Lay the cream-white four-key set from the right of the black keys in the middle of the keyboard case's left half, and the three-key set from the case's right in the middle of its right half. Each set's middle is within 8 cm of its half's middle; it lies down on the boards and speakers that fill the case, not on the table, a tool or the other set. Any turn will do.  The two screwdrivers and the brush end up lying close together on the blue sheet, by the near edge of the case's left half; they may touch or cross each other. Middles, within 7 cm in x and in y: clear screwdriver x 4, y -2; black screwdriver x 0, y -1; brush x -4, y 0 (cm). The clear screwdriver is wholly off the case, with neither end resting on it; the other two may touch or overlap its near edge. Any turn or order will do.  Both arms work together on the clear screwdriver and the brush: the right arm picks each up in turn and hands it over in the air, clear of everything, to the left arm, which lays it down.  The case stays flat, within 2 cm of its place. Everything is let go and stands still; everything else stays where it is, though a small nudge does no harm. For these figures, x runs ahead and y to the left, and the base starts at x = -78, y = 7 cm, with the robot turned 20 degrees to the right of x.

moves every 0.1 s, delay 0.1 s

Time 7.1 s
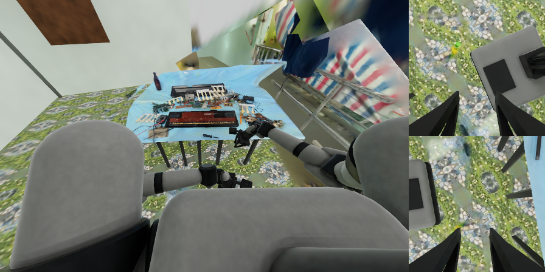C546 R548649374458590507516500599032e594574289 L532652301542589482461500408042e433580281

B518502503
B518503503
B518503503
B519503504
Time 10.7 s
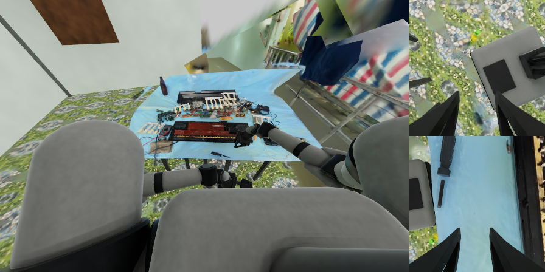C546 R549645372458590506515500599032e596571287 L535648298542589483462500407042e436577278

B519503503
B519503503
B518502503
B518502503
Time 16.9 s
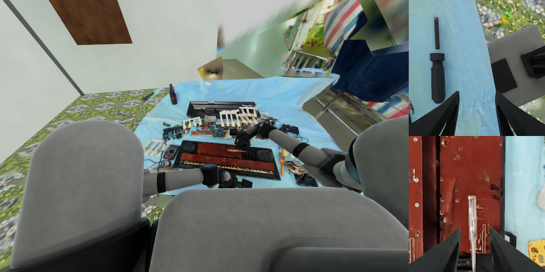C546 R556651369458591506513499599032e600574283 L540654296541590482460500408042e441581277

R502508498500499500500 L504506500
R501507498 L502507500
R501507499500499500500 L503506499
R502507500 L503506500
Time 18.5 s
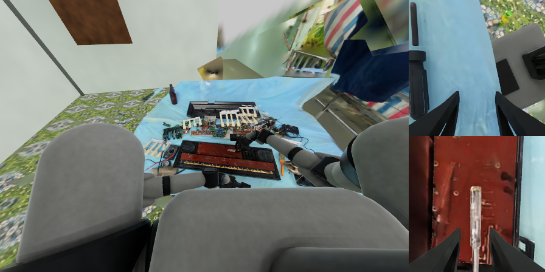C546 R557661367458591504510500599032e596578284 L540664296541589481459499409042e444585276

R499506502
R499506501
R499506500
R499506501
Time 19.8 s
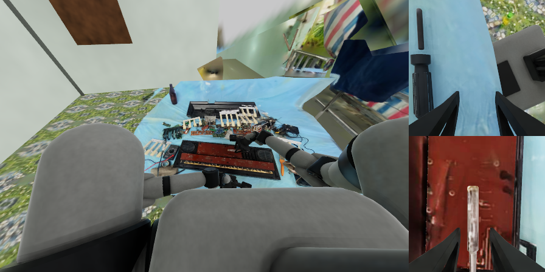C546 R557663368458591505511500599033e594579285 L542659297543588482460501408042e445585276

L507479511
L514489519
L522494525500499500500
L517499521
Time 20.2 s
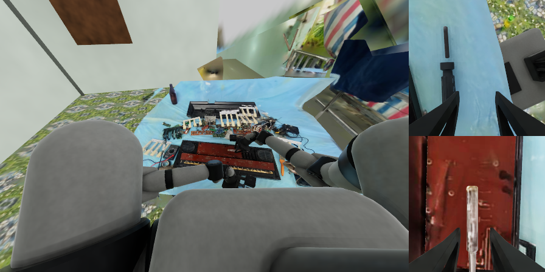C546 R557663368458591505511499599033e594579285 L547654304542589482460501408042e447584280

L513505513
L510511511
L507510509
L505509502
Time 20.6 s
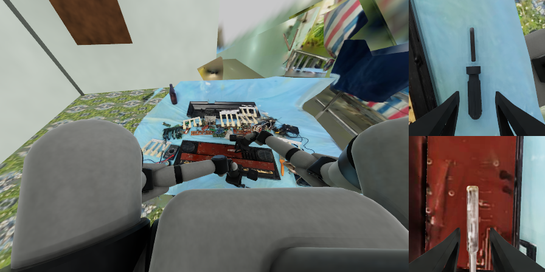C546 R557663368458591505511499599033e594579285 L551657310542589483461501408042e453586282

L502510499
L500511498
L500509499
L501505500
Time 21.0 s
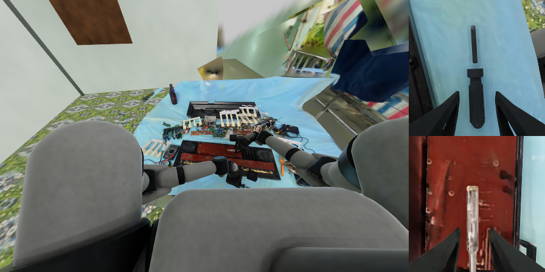C546 R557663368458591505511499599033e594579285 L551660309542589482461500408042e455587282

L500506500
L500507501
L500508500
L500505499
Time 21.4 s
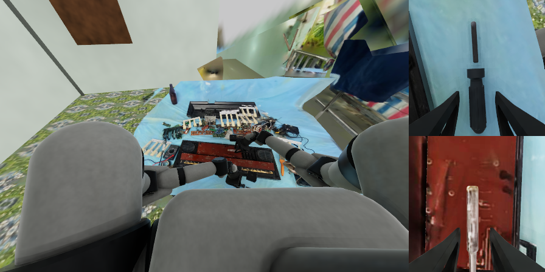C546 R557663368458591505511499599033e594579285 L551663309542589482461500408041e456588282

L501502500
hold
hold
hold
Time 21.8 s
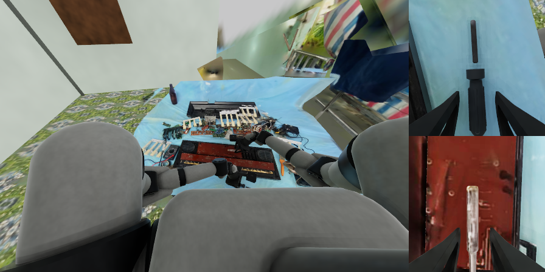C546 R557663368458591505511499599033e594579285 L551663309542589482461500408041e456588281

hold
R500500499 L500502500
R500499498 L500503500
R500500498500500500467 L500502500500499501460
R500500499500499500467 L500500500500499500460
R501500500500500500483 L500500500500500500474
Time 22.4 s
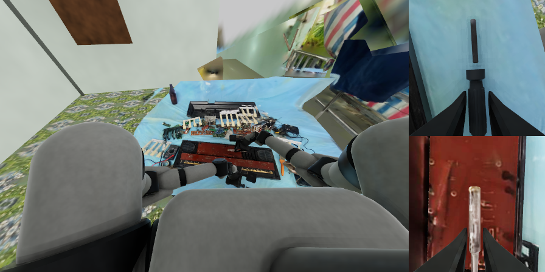C546 R557663368458591505511499599011e595579285 L552664309542589482461500408018e456588281

R500499500500500500490 L499501499500500500482
R500499500500500500490 L499500499500500500483
R501500500500500500490 L499500500500500500483
R501488500 L498487500
R501475500 L495475500
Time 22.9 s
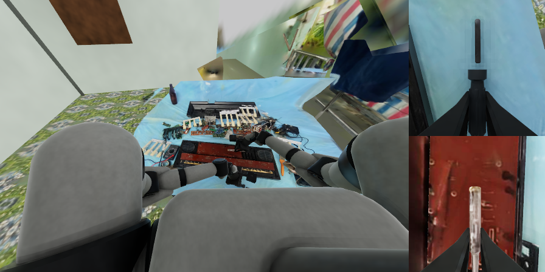C546 R557662367459591505511500599011e596578284 L552663309542589482461500408018e455588281

R500468501499500502490 L482475501500498500490
R499466501499501503490 L468483502500496501490
R499471500 L465492502499496502490
R495480498498502505490 L464496505500495502490
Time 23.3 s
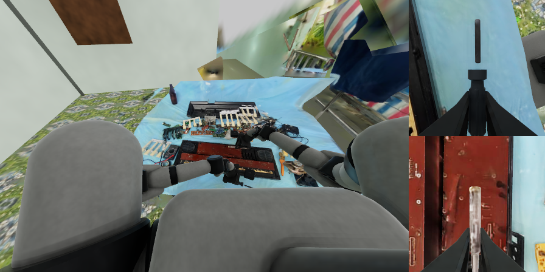C546 R556651367456590505512500599011e600575282 L543655309543589483464499407018e446584280

R492487495495503509490 L463498505500495501490
R490490494495504511490 L462499503500495501490
R494493496497503507490 L471502502500497501490
R493493496497502507490 L474500501500497500490
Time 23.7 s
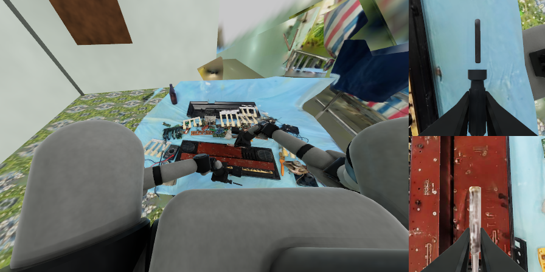C546 R553647365446584503516507598011e602575281 L529654311542590487471499404018e436578276

R490490496496503510490 L470498501500496499490
R489489496495504511490 L463499502500496500490
R493493496496503508490 L472503499499497501490
R492493496497502508490 L475500499499497500490
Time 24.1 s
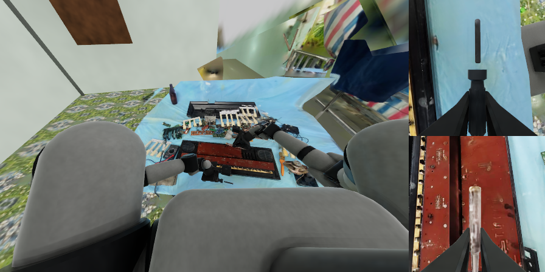C546 R549645364436577501520514597011e602577279 L517654312542590489476500403018e429573272

R489490495496503510490 L472498500500496499490
R488488494496504511490 L462499502500495500490
R493492496497502507490 L471502500499497501490
R493492496496503508490 L475505499500497500490
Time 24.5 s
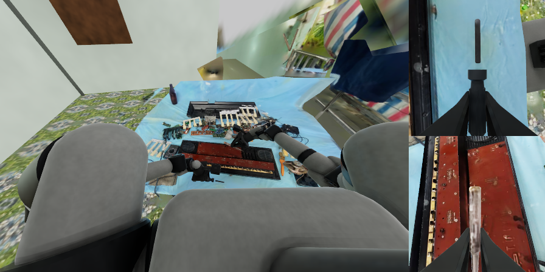C546 R545642361428569501522521595011e602579277 L504654313543590491481499402018e423568267

R489488495495505512490 L474508500500496498490
R488490494496504511490 L470511500499496500490
R486490493495504513490 L480520499
R485486493494506516490 L494525498
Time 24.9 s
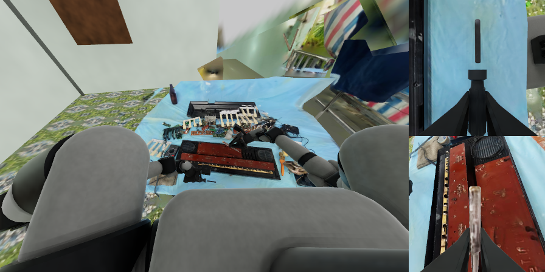C546 R540638359417556501524532592011e602582274 L496658313544589493485500401018e420566264

R482484493494507517490 L501519498
R481485491493506517490 L503508499
R482486493493507517490 L502501502501500500515
R481484494494507517490 L501500503501500500515
